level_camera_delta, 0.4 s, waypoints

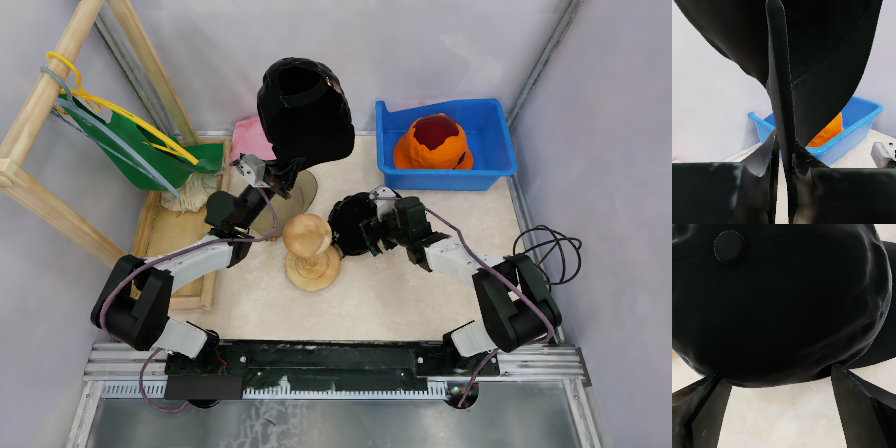R 92 904 494, -51 60 62, 78 1 63, 80. L -101 647 546, 64 -40 66, 72 1 -69, 2. Camera 983, -2 87 50, 100 2 0

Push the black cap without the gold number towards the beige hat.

R468491527504504505499 L500500500500500500498
